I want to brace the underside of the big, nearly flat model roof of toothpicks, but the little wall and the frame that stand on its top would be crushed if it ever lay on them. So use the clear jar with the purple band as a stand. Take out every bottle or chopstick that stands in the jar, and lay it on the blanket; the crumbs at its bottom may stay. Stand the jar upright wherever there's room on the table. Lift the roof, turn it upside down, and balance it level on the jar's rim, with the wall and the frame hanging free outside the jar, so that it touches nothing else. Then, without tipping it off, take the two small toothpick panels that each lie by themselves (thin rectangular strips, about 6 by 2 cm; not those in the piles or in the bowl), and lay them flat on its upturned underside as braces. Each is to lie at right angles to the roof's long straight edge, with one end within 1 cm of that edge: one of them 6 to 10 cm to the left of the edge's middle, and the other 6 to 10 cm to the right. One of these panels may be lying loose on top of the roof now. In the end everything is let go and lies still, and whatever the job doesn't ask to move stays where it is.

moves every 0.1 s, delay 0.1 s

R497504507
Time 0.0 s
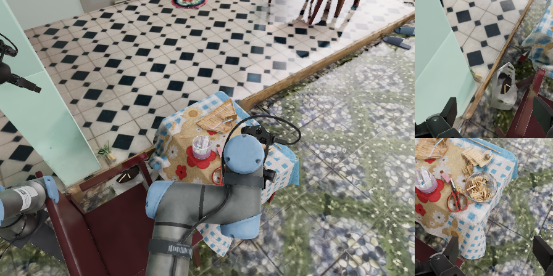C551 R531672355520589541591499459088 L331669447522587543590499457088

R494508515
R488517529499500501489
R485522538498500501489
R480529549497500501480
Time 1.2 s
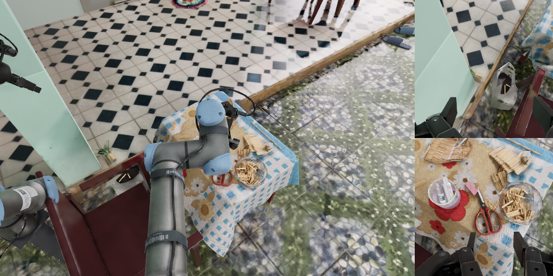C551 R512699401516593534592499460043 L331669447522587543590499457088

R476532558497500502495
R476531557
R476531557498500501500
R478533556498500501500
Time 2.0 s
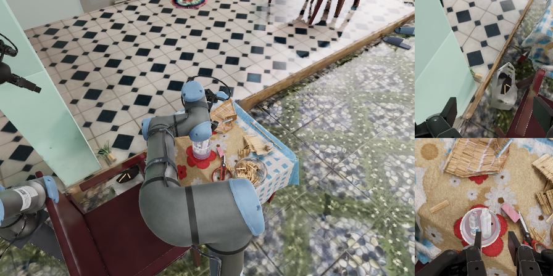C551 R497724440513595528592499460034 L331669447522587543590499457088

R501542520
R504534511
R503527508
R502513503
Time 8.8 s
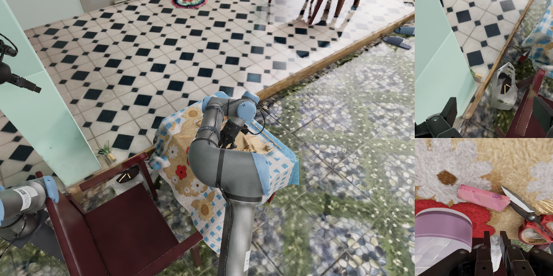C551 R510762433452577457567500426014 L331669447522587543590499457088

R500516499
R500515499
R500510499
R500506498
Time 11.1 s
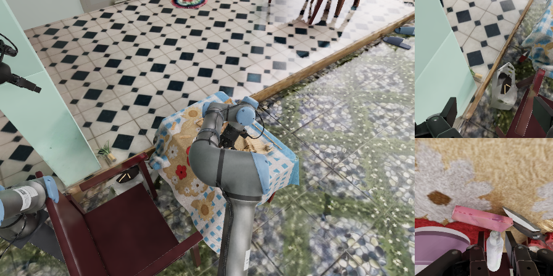C551 R510768432452576457567500426028 L331669447522587543590499457088

R505481504
R508466508501499500500
R510457511502498500500
R503453514511492499500
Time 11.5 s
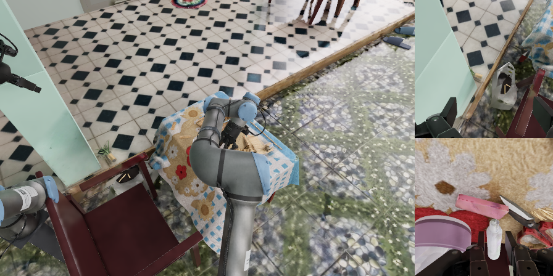C551 R511760434453576456568500426028 L331669447522587543590499457088

R495455515518487498500
R483462514529479496500
R477467515534475496500
R473473514538472495495
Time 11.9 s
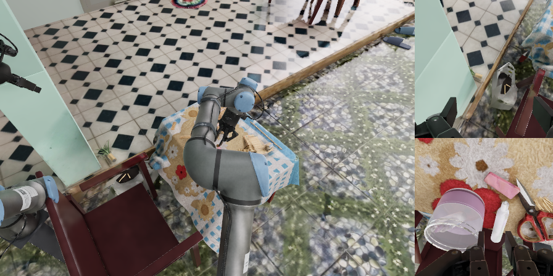C551 R509746439462587469580515442028 L331669447522587543590499457088

R472474515537473496495
R473483513533476496495
R474490512530478496500
R479508508519485497500
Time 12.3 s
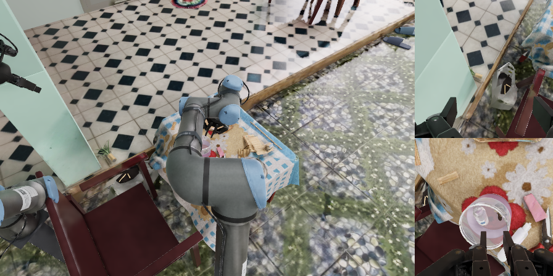C551 R499738444472596501594528481022 L331669447522587543590499457088

R482520505511491498500
R488526503503497500500
R491525501
R496514501
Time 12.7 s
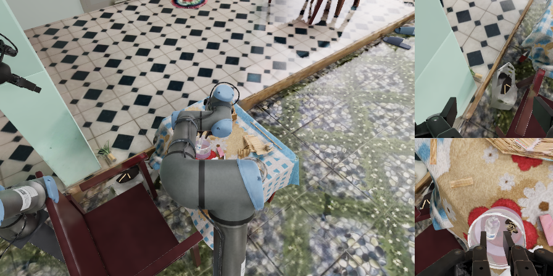C551 R493744446473596511596527496022 L331669447522587543590499457088

R497507500
hold
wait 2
R498506501
R496511502
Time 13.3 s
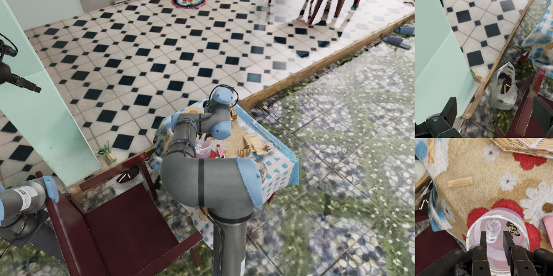C551 R493747447473596511596527496022 L331669447522587543590499457088

R496514502
R496512502
R497510503
R497509503
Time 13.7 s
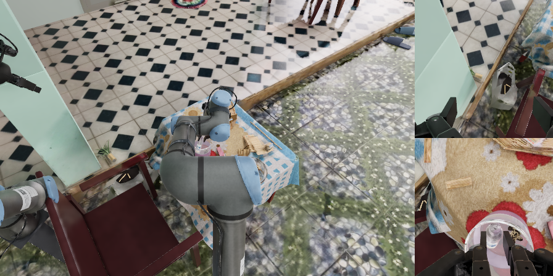C551 R492751447473596511596527496022 L331669447522587543590499457088

R499506502
R500502502
hold
hold
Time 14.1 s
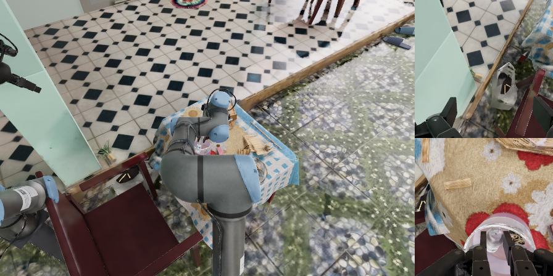C551 R491753448473596511596528496022 L331669447522587543590499457088

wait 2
R500499500500500500478
R500499500500500500478
R500500500500500500479
R500499500500500500486
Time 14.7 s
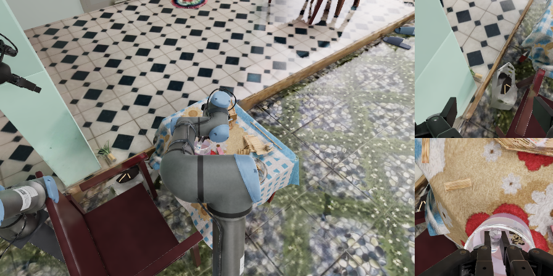C551 R491753448473596511596528496014 L331669447522587543590499457088

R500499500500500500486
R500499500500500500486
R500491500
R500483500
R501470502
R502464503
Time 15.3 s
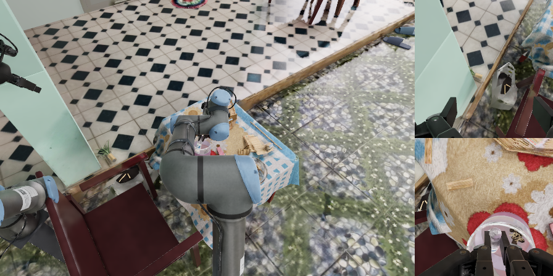C551 R491750448473596511596527496014 L331669447522587543590499457088

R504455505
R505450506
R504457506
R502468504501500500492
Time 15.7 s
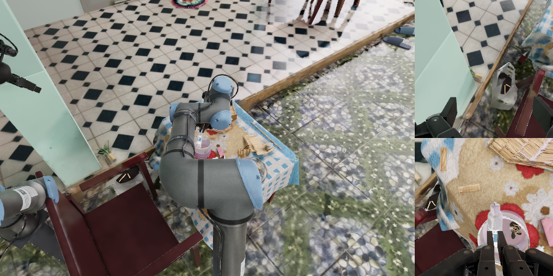C551 R492734450473596511596527496004 L331669447522587543590499457088

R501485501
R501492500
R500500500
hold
